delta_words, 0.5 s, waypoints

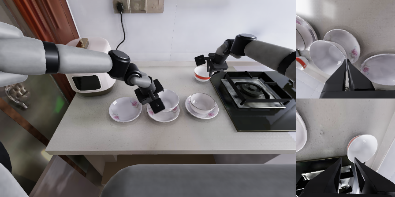R 328 408 590, -2 97 24, -4 -24 97, 33. L 26 420 386, 29 95 12, -89 31 -32, 3. Base. Camera 499, 0 71 70, 100 0 0

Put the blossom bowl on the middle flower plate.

R left 1 up 1 away 3 tipaway 1 open 2 L close 3 B500500500
